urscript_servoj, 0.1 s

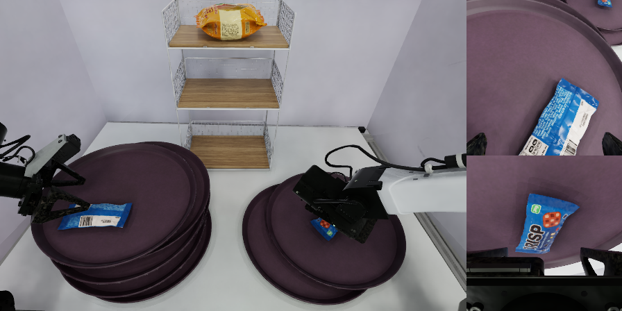R joints 47 93 51 -38 40 82, 275 -261 85, 55 -33 -76, 59 80 8, 95. L joints 13 65 50 -62 48 58, 229 322 202, 32 -68 -66, -82 -55 17, 95. Camera -84 5 589, 75 0 -66, 1 -100 1
servoj([0.8204, 1.6152, 0.8815, -0.6632, 0.6937, 1.4335]) # right
rq_move(0) # right
servoj([0.2264, 1.1272, 0.8793, -1.0734, 0.8431, 1.0150]) # left
rq_move(0) # left

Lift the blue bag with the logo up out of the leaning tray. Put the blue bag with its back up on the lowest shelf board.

servoj([0.8684, 1.8140, 1.0648, -0.9041, 0.8111, 1.7425]) # right
servoj([0.2740, 1.2279, 0.9634, -1.3026, 0.8535, 1.4861]) # left
